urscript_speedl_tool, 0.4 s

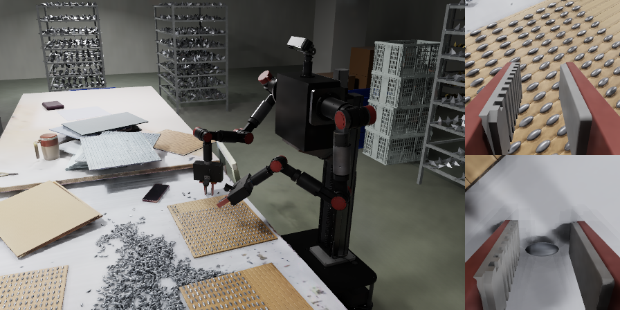R -117 872 1850, 1 100 4, -97 0 24, 27. L -48 777 1542, -75 64 16, 21 -1 98, 20. Camera 888, 0 34 94, 100 0 0

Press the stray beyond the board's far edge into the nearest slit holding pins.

speedl(in_tool([-0.004, 0.000, 0.007, 0.00, 0.00, 0.00]), a=5) # right
rq_move(156) # right
speedl(in_tool([0.000, 0.000, 0.000, 0.00, 0.00, 0.00]), a=5) # left
rq_move(183) # left
